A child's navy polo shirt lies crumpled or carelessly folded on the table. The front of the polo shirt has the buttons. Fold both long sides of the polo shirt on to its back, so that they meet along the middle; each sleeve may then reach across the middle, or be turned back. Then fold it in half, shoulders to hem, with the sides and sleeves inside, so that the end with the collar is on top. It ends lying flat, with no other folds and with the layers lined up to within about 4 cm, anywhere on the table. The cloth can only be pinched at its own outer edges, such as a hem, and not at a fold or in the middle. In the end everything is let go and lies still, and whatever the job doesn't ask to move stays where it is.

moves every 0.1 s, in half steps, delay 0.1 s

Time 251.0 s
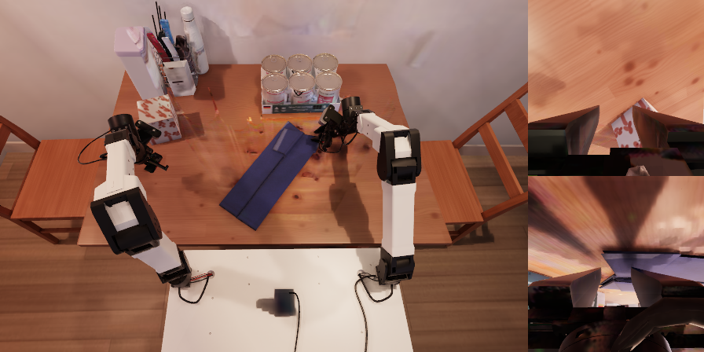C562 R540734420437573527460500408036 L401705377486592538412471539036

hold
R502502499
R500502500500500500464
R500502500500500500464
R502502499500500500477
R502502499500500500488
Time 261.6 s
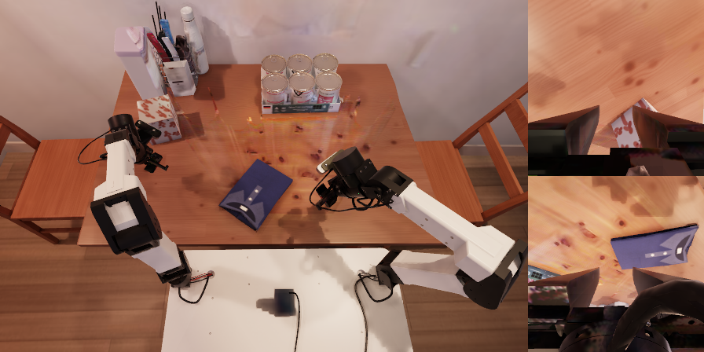C562 R536691345467585541424502435040 L401705377486592538412471539036

hold
hold
hold
hold
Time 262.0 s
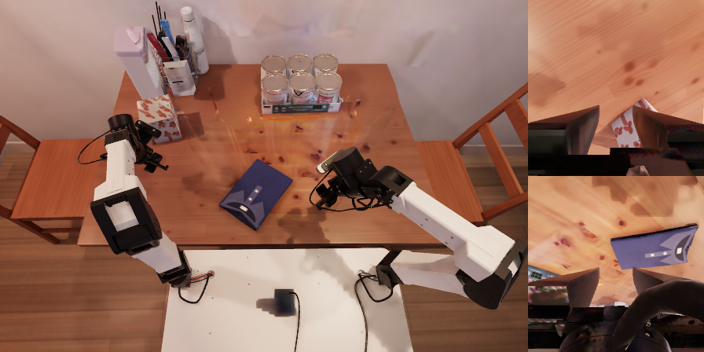C562 R536691345467585541424502435040 L401705377486592538412471539036

hold
hold
hold
hold
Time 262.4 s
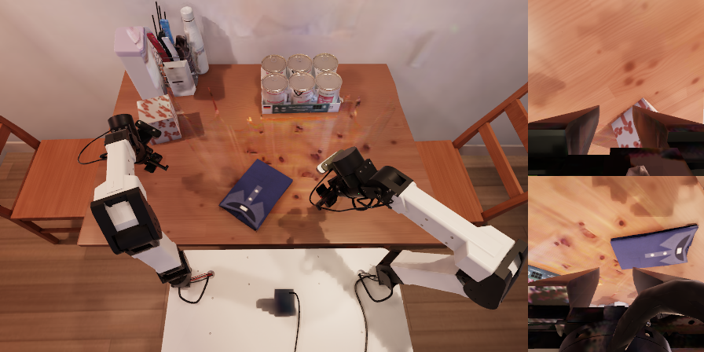C562 R536691345467585541424502435040 L401705377486592538412471539036

done
